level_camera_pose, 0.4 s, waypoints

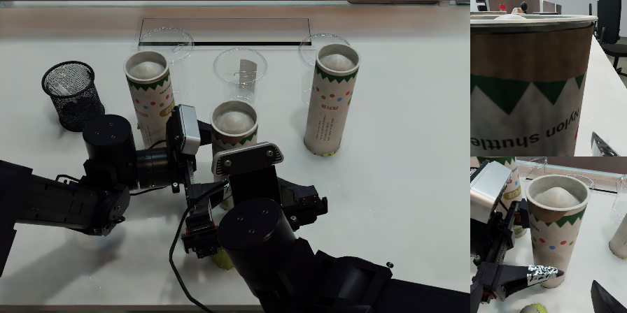R 3 528 335, -24 41 88, 96 -1 26, 84. L -2 585 428, 98 4 19, 19 1 -98, 87. Camera 702, -1 81 59, 100 1 0
R501632334476541588596499526084 L500646357598504519519501402087

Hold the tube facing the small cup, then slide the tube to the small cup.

R505614348450551570582500558084 L499646357598505521521501402088
